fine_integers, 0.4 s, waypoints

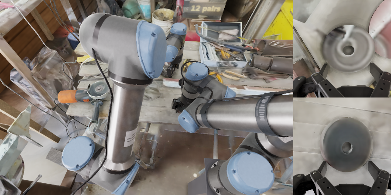R 308 -115 10, 0 0 -100, 11 -99 0, 87. L 578 -46 3, 1 0 -100, 90 -43 0, 88. Camera -111 -4 765, 54 11 -83, 12 -99 -6
30825,-11463,991,31369,1668,-53,8697,57792,-4617,323,26505,16823,88,8760

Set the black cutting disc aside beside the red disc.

31795,-11291,962,31364,1670,-57,8724,58195,-3754,287,26507,16838,75,8759
